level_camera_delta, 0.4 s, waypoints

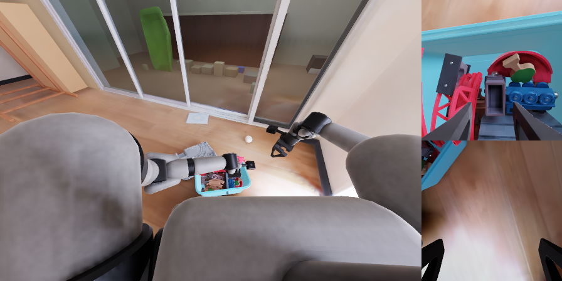R 342 486 395, -20 97 13, 66 4 75, 84. L 138 627 348, 26 94 20, 3 20 -98, 37. Base. Camera 772, 0 72 70, 100 1 0

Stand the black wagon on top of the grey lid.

R500500500500500500501 L498547507499501502499 B500500500
